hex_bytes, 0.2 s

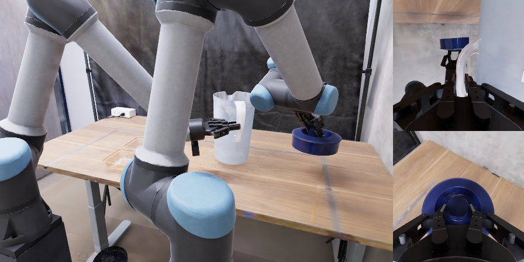R 408 305 857, 54 83 14, 25 0 -97, 41. L 131 292 865, 99 -10 5, -6 -7 100, 17. Camera 486, 0 34 94, 100 0 0

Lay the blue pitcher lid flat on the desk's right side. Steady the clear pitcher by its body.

6E99E6A6B74F80F920FB4800800800800800800FFF
